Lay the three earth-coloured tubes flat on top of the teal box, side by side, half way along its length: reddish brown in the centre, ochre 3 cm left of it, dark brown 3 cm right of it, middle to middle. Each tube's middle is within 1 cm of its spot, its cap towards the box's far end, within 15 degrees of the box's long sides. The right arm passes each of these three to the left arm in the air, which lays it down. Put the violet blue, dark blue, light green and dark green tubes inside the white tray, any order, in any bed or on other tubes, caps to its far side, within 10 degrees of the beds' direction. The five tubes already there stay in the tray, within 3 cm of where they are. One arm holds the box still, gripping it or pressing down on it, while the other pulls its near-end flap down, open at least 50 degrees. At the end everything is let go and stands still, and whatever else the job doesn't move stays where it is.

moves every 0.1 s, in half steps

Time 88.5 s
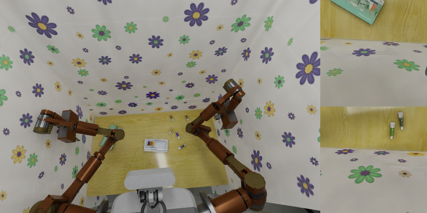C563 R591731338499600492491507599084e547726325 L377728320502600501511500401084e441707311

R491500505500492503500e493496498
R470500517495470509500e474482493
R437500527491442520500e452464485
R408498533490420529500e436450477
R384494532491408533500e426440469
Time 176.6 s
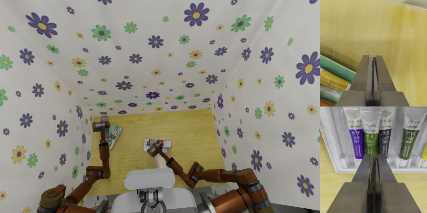C563 R499802322502597522400500508000e549776257 L386795349457588522492473596000e405779267

L502482496508522514500e498514466
L500494497503508503500e499506486
hold
hold
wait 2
L502504493500504500500e503504487
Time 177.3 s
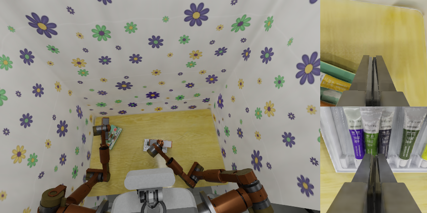C563 R499802322502597522400500508000e549776257 L386794348456586527500470595000e406781261

L505516478500514500500e510512458
L506528457500524497500e517520422
L503532436500530497500e524522393
L494528423500532500500e529518379
L485520417501528502500e529510376
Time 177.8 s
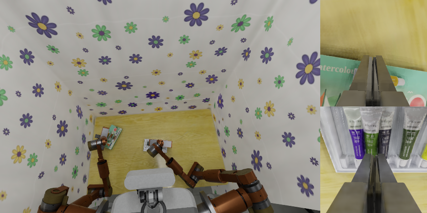C563 R499802322502597522400500508000e549776257 L386799334464585538525469592000e411785239

L477510421502522506500e526502386
L476502432501518507500e520496407
L485502459501510504500e513496443
L495502484e505498478
L499500496
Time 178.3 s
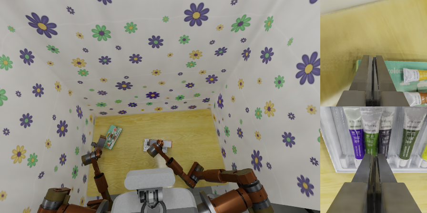C563 R499802322502597522400500508000e549775257 L381800323465583543535470588000e415785221

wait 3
R497500500502498499500e500500500
R488498504504490499500e500500503
R475496510507482499500e498498507
R461494516510474497500e494494512
R451492519512466496500e492492519
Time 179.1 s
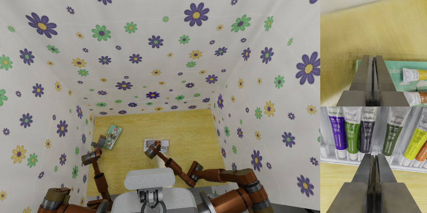C563 R493802325499596528400502492000e548775259 L381800323465583543536469588000e415785221

R439490521515460493500e492490522
R431488522519454492500e490488523
R421486523522446490500e490488526
R415486522524442486500e488486530
R408484520527438483500e487484531
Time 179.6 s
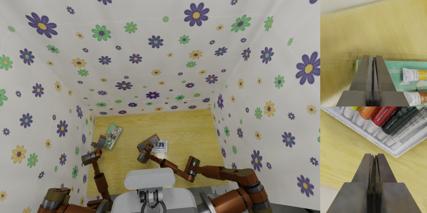C563 R472799331491589545418519446000e546772266 L381800323465583543536469588000e415785221

R404484518531434481500e488482533
R403484514534432478500e486480534
R404486511535432474500e488478536
R402488509539430471500e486476537
R405488507542430469500e486476537
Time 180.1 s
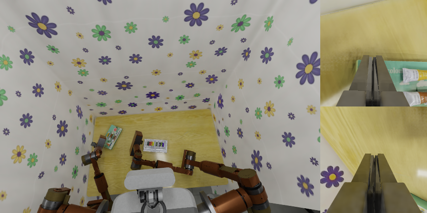C563 R446796334474575561476556421000e543766275 L381800323465583543536469588000e415785221

R410492506545432466500e486474537
R414496505545434464500e487472538
R421500504545434461500e487470538
R428502507548436461500e489470537
R436504510550440460500e488470536
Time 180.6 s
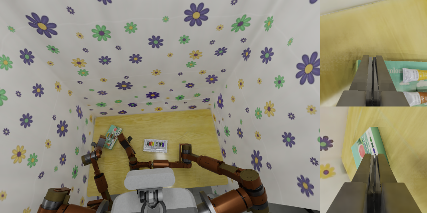C563 R425796335458560568538580454000e540760284 L381800323465583543536469588000e415785221

R443508512551442459500e486468534
R450508517550446460500e489468534
R459508523547452460500e487468531
R466506525547456462500e488468530
R471506528545458464500e491470528
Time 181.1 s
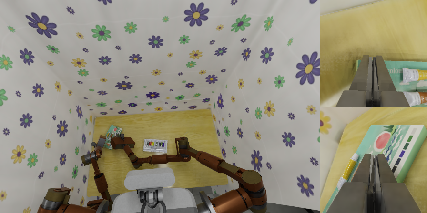C563 R413799339443547568576562520000e537751293 L381800323465583543536469588000e415785221

R478506530544462465500e492472525
R482504532540468467500e492472522
R487502531536472471500e492474519
R490500529531476475500e494478518
R493502526526480479500e496480514
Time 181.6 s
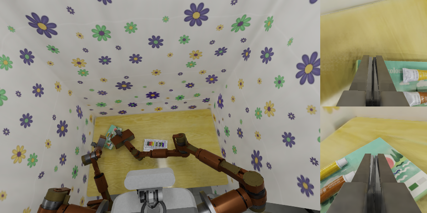C563 R408800348436541565576521562000e535744299 L381800323465583543536469588000e415785221

R495500522520484484500e497484513
R497498515514488489500e499490508
R498498510508494494500e498494504
R499500506e498498501
hold
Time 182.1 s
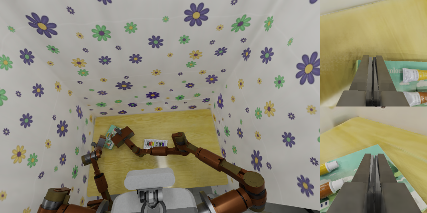C563 R407800351434540564572509569000e534742301 L381800323465583543536469588000e415785221

hold
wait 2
R508516501500500497500e504506499
R523544500499500493500e509516495
R526548500498500494500e511516494
R514524499e506508498
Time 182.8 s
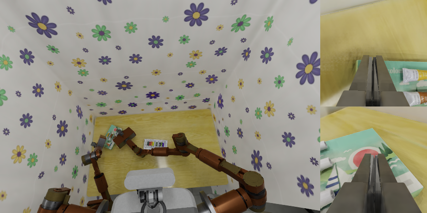C563 R410806351435541563572507569000e535744300 L381800323465583543536469588000e415785221

R503504500
hold
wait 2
L500516497e500498487
L498548488e503496462
L497552484e503496456
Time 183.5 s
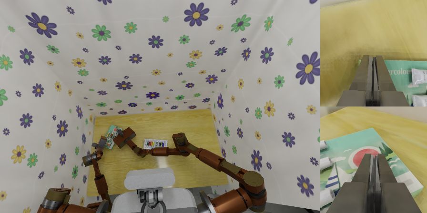C563 R410806351435541563571507570000e535744300 L381805322465583543536469588000e415785217

L498526488e501498479
L500506497
hold
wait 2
L498504494e501500494
L492510481e495498478
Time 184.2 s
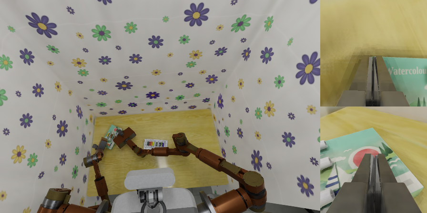C563 R410806351435541563572507570000e535744300 L381807321465583543536469588000e415784214

L491512479e496498475
L496506488e497500490
L499502496
hold
hold
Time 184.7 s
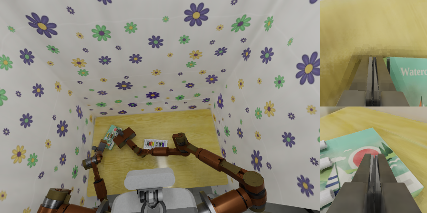C563 R410806351435541563571507570000e535744300 L380809318465583543536469588000e414784210

hold
L499502498e504498499
L497508493e507496492
L498510491e507496489
L499504496e503498495
hold
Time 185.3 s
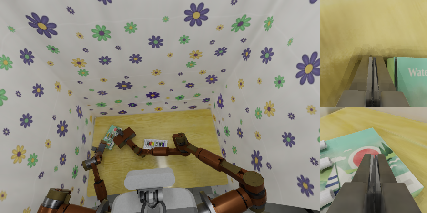C563 R410806351435541563571507570000e535744300 L380810317465583543536469588000e415783210

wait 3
L504480515e501504527
L514440540e502510576
L518430545e501510587
L509462524e501504546
L499492506
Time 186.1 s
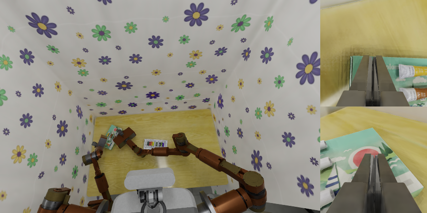C563 R410806351435541563571507570000e535744300 L383800323466583544536468588000e416785220

hold
hold
hold
L499516496e503498487
L492548486e500496459
L491554482e496496454
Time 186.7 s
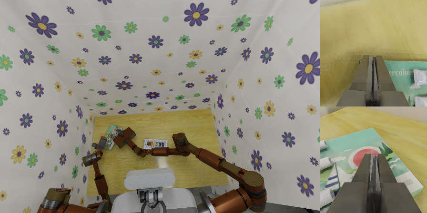C563 R410806351435541563571507570000e535744300 L381804322465583544536469588000e415784217

L496528488e498498478
L499508496
hold
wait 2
L498502494e501500494
L493508482e496498480
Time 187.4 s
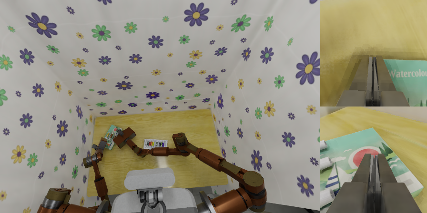C563 R410806351435541563572507570000e535744300 L381808320466583544536468588000e415784213

L492510478e494498477
L496506488e496498488
L497502497
hold
hold
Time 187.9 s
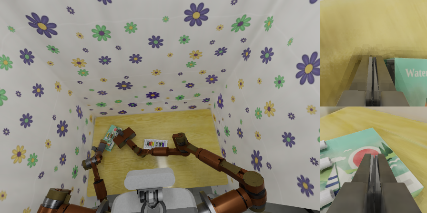C563 R410806351435541563572507570000e535744300 L380810317465583543536469588000e414784209

hold
L500502497e504498499
L497508493e505496491
L497508493e504498489
L498504494e502498496
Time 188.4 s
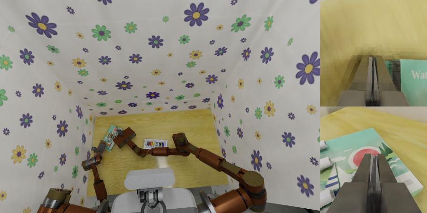C563 R410806351435541563572507570000e535744300 L379810316465583543536469588000e415783209

hold
hold
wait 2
L505480516e500504528
L515440541e499512578
L518428545e498510587
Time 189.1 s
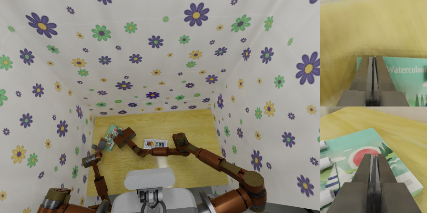C563 R410806351435541563572507570000e535744300 L382804321466584543536469588000e415784215

L509462524e498504545
L499492506
hold
hold
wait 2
R490480500501500502500e493492501
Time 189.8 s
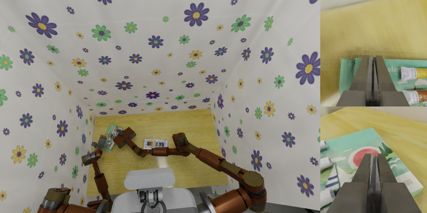C563 R410806351435542563572507569000e535743300 L382800323466583544536468588000e415785220

R467438501502500509500e485478507
R463428499502500512500e485476507
R480462498e493488503
R494490499
hold
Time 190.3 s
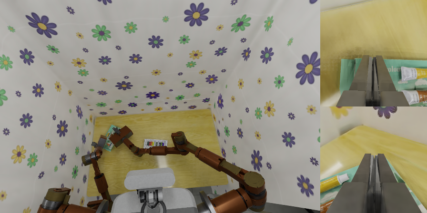C563 R405796351433538563571511569000e533740301 L382800323466583544536468588000e415785220

hold
hold
R499498498502500499527 L500500500500498500527
R500500500502500499527 L502500499500498500527
R500500500500500500512 L502500499500500500511
hold
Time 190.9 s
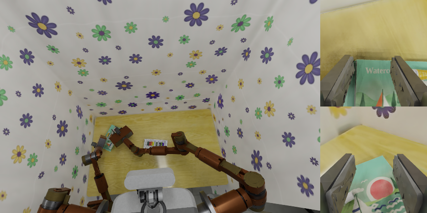C563 R405796351433538564572510569027e533740301 L382800323465583544536469588027e415785220

hold
hold
hold
hold
hold
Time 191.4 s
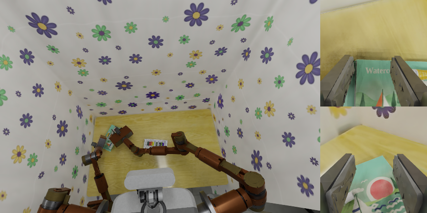C563 R405796351433538564572510569027e533740301 L382800323465583544536469588027e415785220

hold
hold
hold
hold
hold
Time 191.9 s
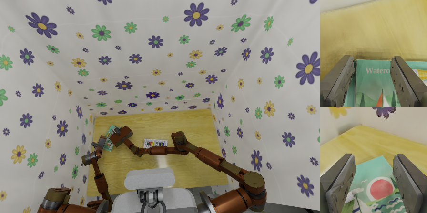C563 R405796351433538564572510569027e533740301 L382800323465583544536469588027e415785220

done
